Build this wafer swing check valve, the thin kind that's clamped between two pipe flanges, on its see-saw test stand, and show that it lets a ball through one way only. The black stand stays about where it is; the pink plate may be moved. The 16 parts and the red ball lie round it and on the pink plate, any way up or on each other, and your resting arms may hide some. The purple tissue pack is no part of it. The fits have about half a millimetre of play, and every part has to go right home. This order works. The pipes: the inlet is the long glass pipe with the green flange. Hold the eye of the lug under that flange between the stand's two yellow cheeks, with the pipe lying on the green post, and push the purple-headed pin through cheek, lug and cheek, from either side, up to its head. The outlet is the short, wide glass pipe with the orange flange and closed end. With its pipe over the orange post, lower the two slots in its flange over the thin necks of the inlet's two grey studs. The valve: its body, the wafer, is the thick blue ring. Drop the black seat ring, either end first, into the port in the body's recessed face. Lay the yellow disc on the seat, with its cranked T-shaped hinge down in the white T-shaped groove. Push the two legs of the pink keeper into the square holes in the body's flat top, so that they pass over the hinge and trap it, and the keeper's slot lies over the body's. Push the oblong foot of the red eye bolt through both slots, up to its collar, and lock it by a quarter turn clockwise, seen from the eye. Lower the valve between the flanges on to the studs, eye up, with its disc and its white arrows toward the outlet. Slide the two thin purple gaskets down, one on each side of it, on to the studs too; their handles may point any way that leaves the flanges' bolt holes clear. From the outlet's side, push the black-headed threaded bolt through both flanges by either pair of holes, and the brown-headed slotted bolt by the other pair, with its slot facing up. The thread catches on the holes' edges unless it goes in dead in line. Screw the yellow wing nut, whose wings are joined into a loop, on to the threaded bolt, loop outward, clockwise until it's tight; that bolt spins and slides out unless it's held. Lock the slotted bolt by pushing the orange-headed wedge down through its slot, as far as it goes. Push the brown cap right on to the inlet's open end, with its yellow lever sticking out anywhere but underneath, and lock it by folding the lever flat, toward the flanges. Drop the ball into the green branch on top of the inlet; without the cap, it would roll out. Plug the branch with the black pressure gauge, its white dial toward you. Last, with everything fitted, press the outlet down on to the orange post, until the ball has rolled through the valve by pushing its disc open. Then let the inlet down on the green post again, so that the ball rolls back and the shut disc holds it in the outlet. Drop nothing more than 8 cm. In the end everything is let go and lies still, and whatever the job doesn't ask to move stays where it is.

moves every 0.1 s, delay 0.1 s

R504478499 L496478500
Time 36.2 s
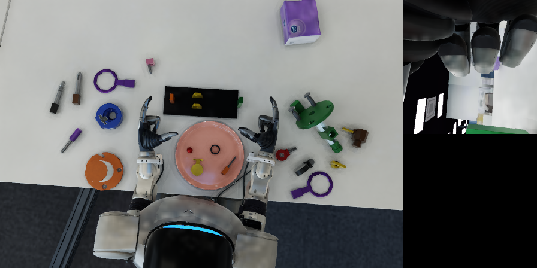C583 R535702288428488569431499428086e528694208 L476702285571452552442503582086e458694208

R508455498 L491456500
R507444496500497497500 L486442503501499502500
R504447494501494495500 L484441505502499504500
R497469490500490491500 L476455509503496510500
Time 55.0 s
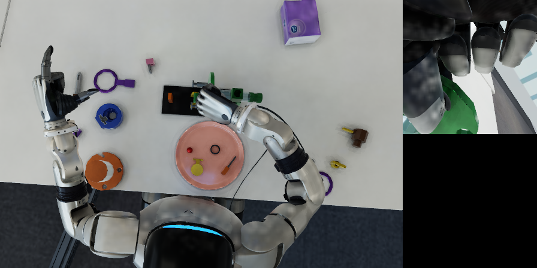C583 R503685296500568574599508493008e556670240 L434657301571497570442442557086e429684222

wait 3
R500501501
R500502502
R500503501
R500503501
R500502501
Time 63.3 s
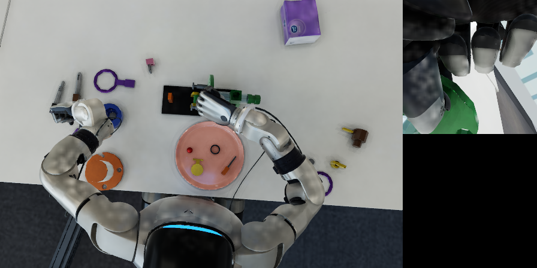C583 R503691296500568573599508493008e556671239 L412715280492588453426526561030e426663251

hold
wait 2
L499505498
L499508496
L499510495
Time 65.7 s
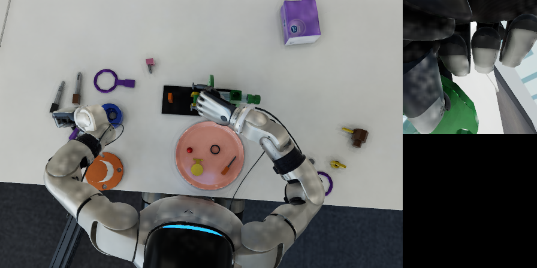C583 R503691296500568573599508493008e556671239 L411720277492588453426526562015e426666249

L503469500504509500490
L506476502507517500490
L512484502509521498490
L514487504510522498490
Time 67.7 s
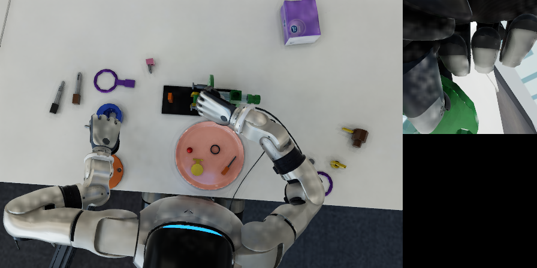C583 R503691296500568573599508493008e556671239 L437706276484597516527488596015e415654229

L530500498510522497490
L531501497510522498490
L531502497509522498490
L531502497509523498490
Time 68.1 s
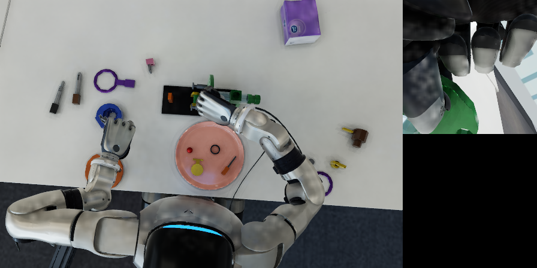C583 R503691296500568573599508493008e556671239 L446706276493595530549477584015e415656228

L532503496509523498490
L533503496509522498490
L534504496509522498490
L534505495509522498490
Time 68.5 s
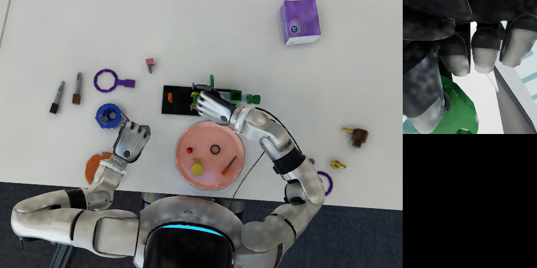C583 R503691296500568573599508493008e556671239 L457707276504591540567467566015e416660228

L534506495509522498490
L535506494509522498490
L536507494509523498490
L537508493509523498490
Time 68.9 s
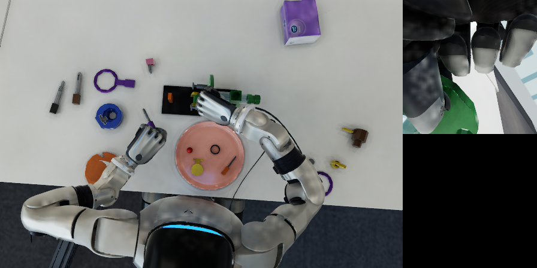C583 R503691296500568573599508493008e556671239 L468710276518586547580459544015e418666230

L537509493509522498490
L537509493508521498490
L525507494505515499490
L521507494504513499490e508512502
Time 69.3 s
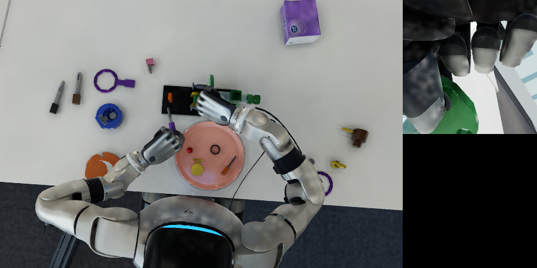C583 R503691296500568573599508493008e556671239 L481713275533580550587454516015e422673233

L521506494504512499490e509512501
L523504496505512498490
L519503497505510499490
L513501498504506499490
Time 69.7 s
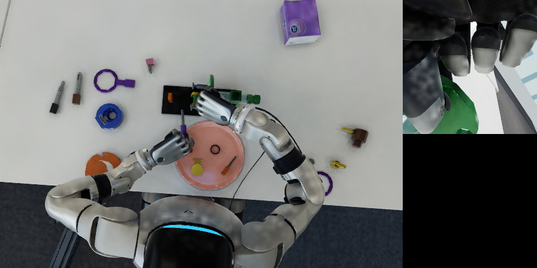C583 R503691296500568573599508493008e556671239 L486715274539578548588453505015e424676234

L511501498503505499490
L510501499502505498490
L511501500501505498490
L511501500501504498490
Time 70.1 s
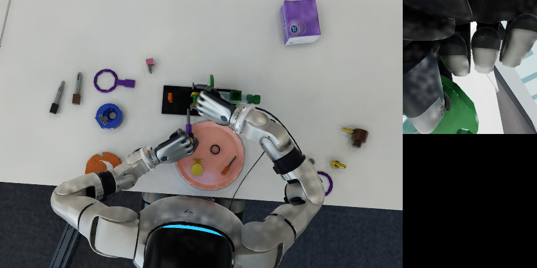C583 R503691296500568573599508493008e556671239 L489716275542577549588453499015e426678236

L511501500501504499490
L511501500501504499490
L508500499501503499490
L506499497
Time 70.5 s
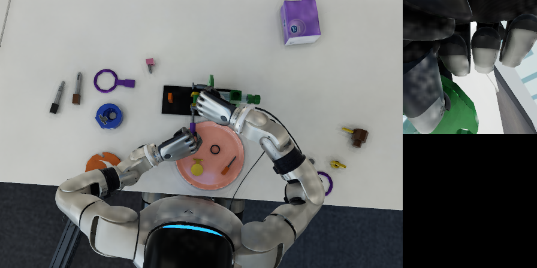C583 R503691296500568573599508493008e556671239 L492717276543576549588453496015e428679237

L504498497
L504497497
L504497497
L504497497
L504497498
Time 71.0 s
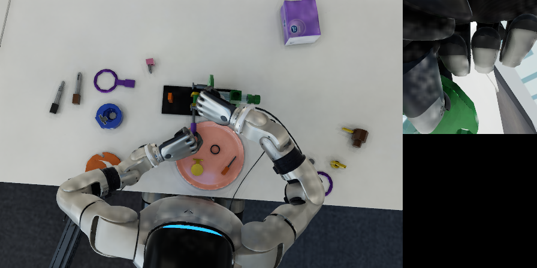C583 R503691296500568573599508493008e556671239 L492718276543576548588453495015e429680237

L503498499
L502499499
hold
hold
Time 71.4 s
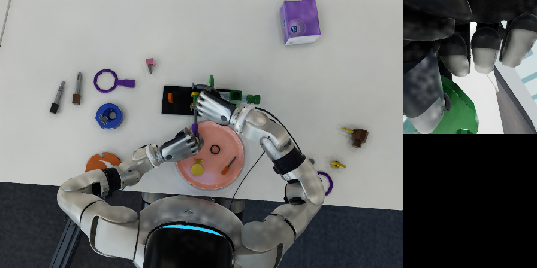C583 R503691296500568573599508493008e556671239 L493717275545575548587452494015e429680238

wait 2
L499499502500502499490
L499499503500504499490
L498501505499503500490
L497502507
L497501507
